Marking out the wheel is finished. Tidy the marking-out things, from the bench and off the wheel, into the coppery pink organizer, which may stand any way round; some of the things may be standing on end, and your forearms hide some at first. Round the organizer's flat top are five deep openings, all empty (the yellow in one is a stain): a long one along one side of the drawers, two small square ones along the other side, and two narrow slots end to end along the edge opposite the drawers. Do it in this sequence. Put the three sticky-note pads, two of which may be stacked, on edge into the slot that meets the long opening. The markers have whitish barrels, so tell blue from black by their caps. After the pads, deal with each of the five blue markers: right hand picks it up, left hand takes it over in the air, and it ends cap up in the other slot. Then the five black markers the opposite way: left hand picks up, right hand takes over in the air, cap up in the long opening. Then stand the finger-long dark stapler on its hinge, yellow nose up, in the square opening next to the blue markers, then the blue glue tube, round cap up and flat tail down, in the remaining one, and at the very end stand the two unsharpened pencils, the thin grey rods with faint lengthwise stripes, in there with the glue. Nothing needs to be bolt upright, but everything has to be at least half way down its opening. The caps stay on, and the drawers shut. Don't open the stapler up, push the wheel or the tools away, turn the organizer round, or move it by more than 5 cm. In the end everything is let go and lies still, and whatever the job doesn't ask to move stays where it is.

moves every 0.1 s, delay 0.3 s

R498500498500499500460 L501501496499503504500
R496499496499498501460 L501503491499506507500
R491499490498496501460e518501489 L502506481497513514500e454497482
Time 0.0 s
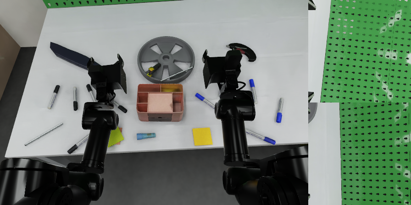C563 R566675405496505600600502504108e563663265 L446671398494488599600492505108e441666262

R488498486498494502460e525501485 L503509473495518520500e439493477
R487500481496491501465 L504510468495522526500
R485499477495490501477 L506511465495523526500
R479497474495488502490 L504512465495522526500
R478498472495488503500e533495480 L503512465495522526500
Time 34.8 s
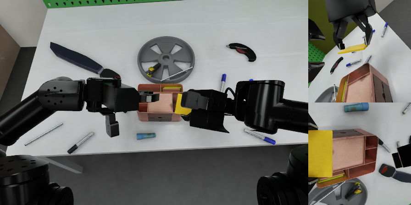C563 R523675336445571544521461590073e626613279 L500656334584547528446562557035e388629278

R492498503502501504490 L525517510495503495500
R497500500 L526515507
L522509502
L515506501
L507503501
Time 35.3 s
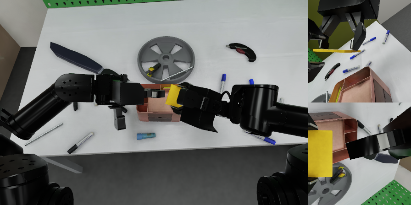C563 R516670341439558555531454583073e624617279 L506663340589540521456571555035e395635283

L504501500
hold
hold
L501501499
L501501499
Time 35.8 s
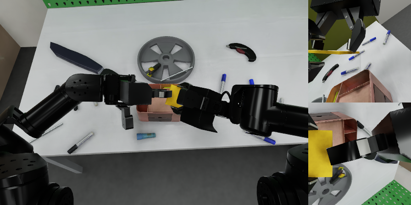C563 R516670341439558555532454583073e624617279 L511664341589540520456571555035e399637285

hold
L500501499500500500465
L500500499500500500465
L500500499500500500477
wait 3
R500499500500500500524
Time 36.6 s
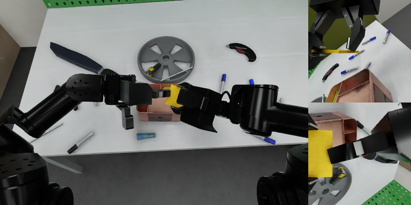C563 R516670341439557555532455583073e624617279 L511665341589540520456571555004e400638285

R500499500500500500524
R500499500500500500521
R500500500500500500507
R505495495
R510491490
R524490488497502498500 L500501503502503503497
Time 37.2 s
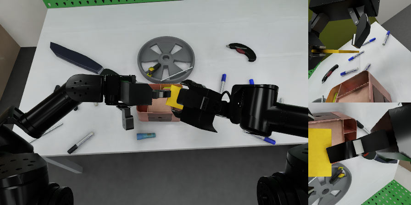C563 R516670341439557555532455583095e625617278 L512664340590540520456571555004e400638285

R536493489493505496500 L501501505504506505497
R542508502487510494500 L503499511507511511497
R542521514482514493500 L504499515510516516497
R540526519481515492500 L505496521513520518497
R535524519481514493500 L506495522514522520497
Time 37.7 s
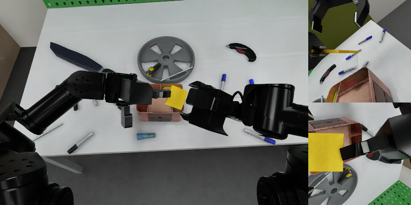C563 R525667337443563552534460585096e629610274 L512666341588545515456566560004e402635289

R534524520481514493500 L506496522514522522497
R534524521482514493500 L507495521514522521497
R532523520482514494500 L506496521514522521497
R532524519481514494500 L505497520515522522497
R524523517485511495500 L504498520515522523497
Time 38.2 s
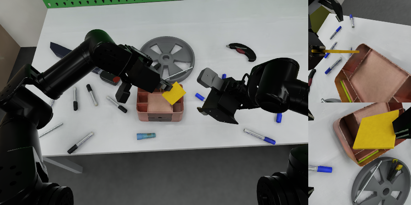C563 R546681344466586538553484584096e627610279 L513667349570572498465537586004e417621310

R517521515489508497500 L504499519514522523497
R505519508493504499500 L502500518512519519497
R500517505 L501501515510515516497
R496509501 L499508510506508509497
R498504499 L500512504503503503497
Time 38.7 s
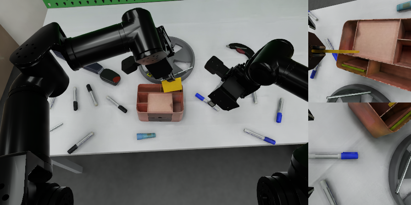C563 R560693352481596519568499574096e620615289 L515668358538593496494507600004e435602321

L498510501
L499504500
hold
hold
hold
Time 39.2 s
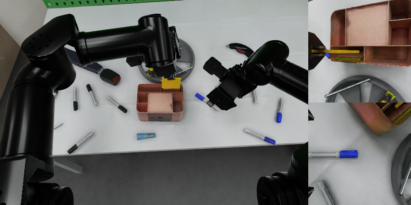C563 R559696353481597518568500574096e618616291 L515671361527596499504500600004e443597323

L501503502496500500497
L504506502492500500497
L503524503493500501497
L503540503495500501497
L500543498496499501497
L499536497
L500523498
